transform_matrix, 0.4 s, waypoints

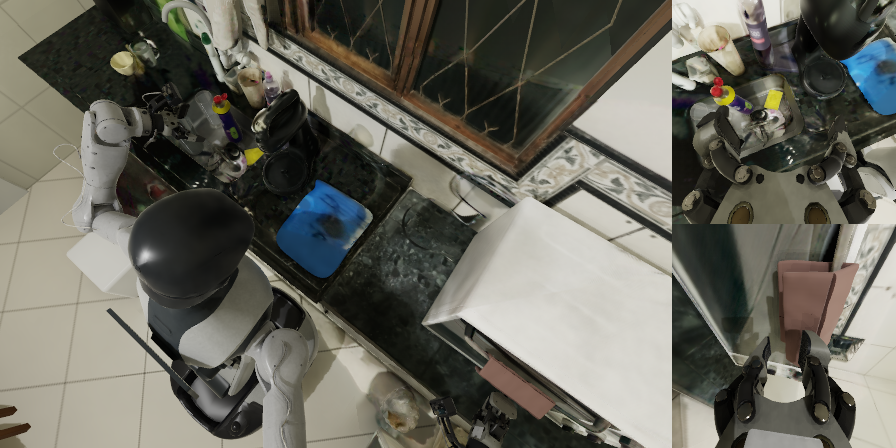R 253 -698 304, 96 4 -26, 26 1 96, 39. L 356 455 261, 75 -29 -59, -36 -93 1, 121. Camera 120 -318 1149, 26 21 -94, 62 -78 0
right matrix: -0.038 0.263 0.964 0.253 0.999 0.009 0.037 -0.698 0.001 0.965 -0.263 0.304; gripper: 0.039
left matrix: 0.553 -0.359 0.752 0.356 -0.208 -0.933 -0.292 0.455 0.807 0.005 -0.591 0.261; gripper: 0.121

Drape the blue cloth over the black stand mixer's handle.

right matrix: -0.037 0.262 0.964 0.210 0.999 0.010 0.035 -0.700 0.000 0.965 -0.263 0.308; gripper: 0.040
